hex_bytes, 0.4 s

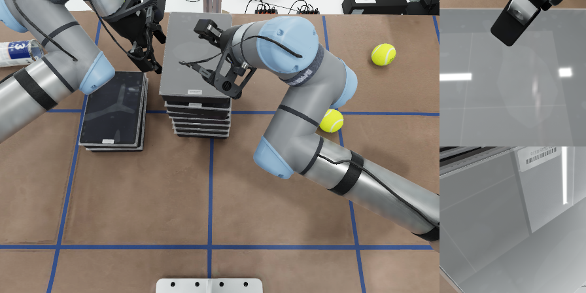R 2 543 458, -35 71 61, -80 -56 21, 88. L -127 574 446, 40 92 -2, -4 -1 -100, 88. Camera 793, 2 94 35, 100 -2 0

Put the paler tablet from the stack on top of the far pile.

82D7D88488008008000077C9801856800800800000
